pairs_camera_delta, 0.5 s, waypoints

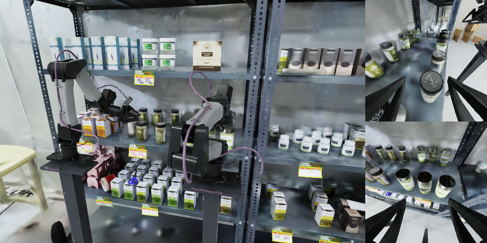R 141 -2 975, 1 18 98, 100 1 -1, 80. L -247 -26 1198, 95 25 19, 10 32 -94, 77. Camera 477, 0 -95 -31

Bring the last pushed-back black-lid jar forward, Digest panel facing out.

R: position x=-1 y=+0 z=+0 rotation rx=+0.1 ry=-0.2 rz=+0.0 grip=+1 | L: position x=-2 y=+0 z=-12 rotation rx=-1.7 ry=+1.7 rz=+0.4 grip=-1
